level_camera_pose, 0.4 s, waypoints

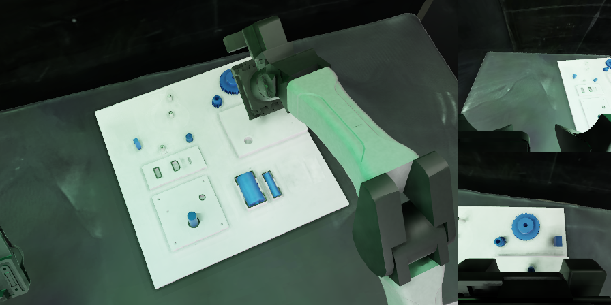R 60 725 428, -18 86 48, 92 -3 40, 34. L -306 544 93, -24 66 72, 95 0 32, 73. Camera 767, 0 91 42, 100 0 0
R515681357482586548592497540034 L423636273476566572595500532073

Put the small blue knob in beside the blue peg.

R515683358481585549592497540034 L423636273476566571595500532073
